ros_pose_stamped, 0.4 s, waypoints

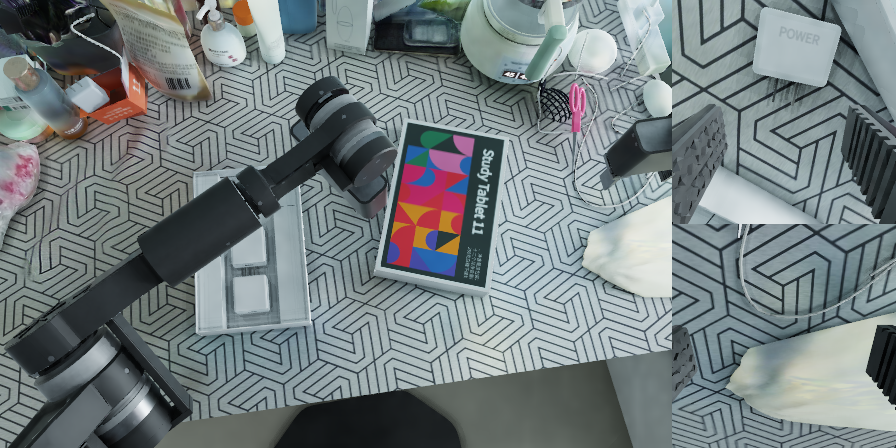R 482 -433 104, 0 -1 -100, -2 -100 1, 80. L 546 -24 60, 2 -12 -99, -84 -53 4, 54. Camera 248 46 840, 31 -5 -95, -17 -99 0
right_pose: {position: {x: 0.4824, y: -0.4334, z: 0.1043}, orientation: {x: 1.000, y: -0.011, z: -0.001, w: 0.003}}
right_gripper: {position: 0.0800}
left_pose: {position: {x: 0.5461, y: -0.0242, z: 0.0604}, orientation: {x: 0.875, y: -0.481, z: 0.039, w: 0.046}}
left_gripper: {position: 0.0539}

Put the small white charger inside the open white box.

right_pose: {position: {x: 0.4829, y: -0.4335, z: 0.1045}, orientation: {x: 1.000, y: -0.011, z: -0.001, w: 0.003}}
left_pose: {position: {x: 0.5577, y: -0.0506, z: 0.0644}, orientation: {x: 0.829, y: -0.556, z: 0.056, w: 0.039}}
left_gripper: {position: 0.0536}
